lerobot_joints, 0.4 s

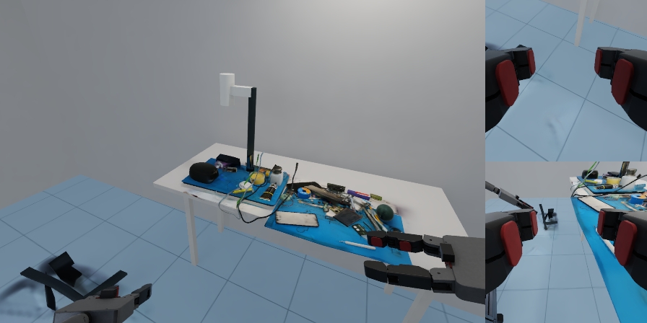R joints 154 -19 -8 55 3 72 -119, 617 -395 71, 47 83 -31, 87 -49 0, 106. L joints -82 -91 107 -96 22 43 -27, 709 413 -241, 75 0 -66, 0 -100 0, 106. Torso joints 435. Base. Camera 128 0 612, 90 -1 -44, -1 -100 2
{"right_j1.pos": 153.8, "right_j2.pos": -18.8, "right_j3.pos": -8.2, "right_j4.pos": 55.5, "right_j5.pos": 2.6, "right_j6.pos": 71.9, "right_j7.pos": -118.9, "right_grip.pos": 100, "left_j1.pos": -82.0, "left_j2.pos": -91.3, "left_j3.pos": 106.5, "left_j4.pos": -96.1, "left_j5.pos": 21.8, "left_j6.pos": 43.2, "left_j7.pos": -27.1, "left_grip.pos": 100, "t1.pos": 435.1, "forward.pos": 0.0, "left.pos": 0.0, "turn_left.pos": 0.0}

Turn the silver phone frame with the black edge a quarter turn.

{"right_j1.pos": 153.8, "right_j2.pos": -18.8, "right_j3.pos": -8.2, "right_j4.pos": 55.5, "right_j5.pos": 2.6, "right_j6.pos": 71.9, "right_j7.pos": -118.9, "right_grip.pos": 100, "left_j1.pos": -82.0, "left_j2.pos": -91.3, "left_j3.pos": 106.5, "left_j4.pos": -96.1, "left_j5.pos": 21.8, "left_j6.pos": 43.2, "left_j7.pos": -27.1, "left_grip.pos": 100, "t1.pos": 435.1, "forward.pos": 18.4, "left.pos": -7.4, "turn_left.pos": 2.0}
